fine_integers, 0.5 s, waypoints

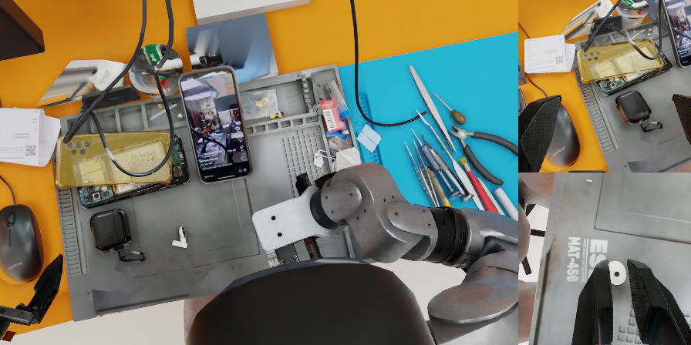R 131 -17 39, -9 52 -85, 99 15 -2, 13. L 162 273 173, 74 -33 -59, -38 -92 4, 82. Camera 104 18 698, 17 -4 -98, -21 -98 0
13147,-1729,3863,-17458,-20146,-4832,1263,16205,27321,17297,25831,-4888,12976,8220

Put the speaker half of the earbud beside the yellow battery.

11940,-7972,4274,-17301,-20259,-4992,836,16203,27328,17301,25839,-4894,12976,8220
